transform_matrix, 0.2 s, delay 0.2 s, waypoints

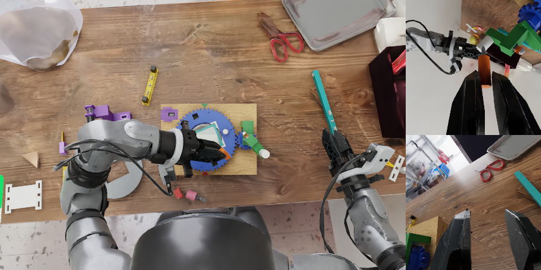R 245 -282 129, 96 15 -22, 1 -84 -54, 30. L 205 -28 195, -7 -86 -50, 88 18 -44, 11. Camera 106 9 737, 24 -1 -97, -5 -100 0
right matrix: 0.269 0.013 0.963 0.245 -0.513 -0.844 0.155 -0.282 0.815 -0.536 -0.220 0.129; gripper: 0.030
left matrix: -0.469 0.880 -0.075 0.205 0.471 0.178 -0.864 -0.028 -0.747 -0.441 -0.498 0.195; gripper: 0.011

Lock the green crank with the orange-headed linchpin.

right matrix: 0.270 0.012 0.963 0.245 -0.511 -0.846 0.154 -0.282 0.816 -0.533 -0.222 0.129; gripper: 0.032
left matrix: -0.183 0.982 -0.037 0.215 0.625 0.087 -0.776 -0.051 -0.759 -0.166 -0.630 0.210; gripper: 0.000
